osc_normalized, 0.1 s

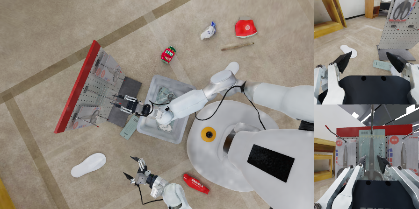R 679 9 452, 90 5 43, 5 -100 1, 32. L 505 324 309, 90 0 -43, 0 -100 0, 95. Camera 465 -18 1184, 1 -4 -100, -93 -37 0

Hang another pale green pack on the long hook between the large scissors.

[0.000, 0.000, 0.000, 0.000, 0.000, 0.000, 0.24, 0.000, 0.000, 0.000, 0.000, 0.000, 0.000, -0.99]
